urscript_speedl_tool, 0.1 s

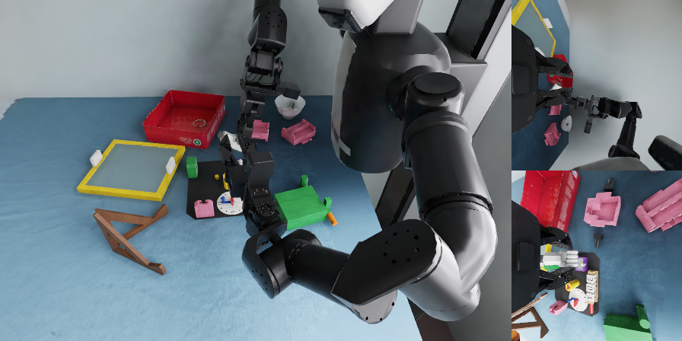R -47 624 807, -26 96 -9, 16 -4 -99, 46. L -56 481 631, -27 -13 95, 96 9 28, 24. Camera 724, 0 68 73, 100 0 0

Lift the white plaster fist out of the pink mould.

speedl(in_tool([-0.080, 0.073, 0.018, -0.01, -0.40, -0.30]), a=5) # right
rq_move(255) # right
speedl(in_tool([0.000, 0.000, 0.000, 0.00, 0.00, 0.00]), a=5) # left
rq_move(188) # left
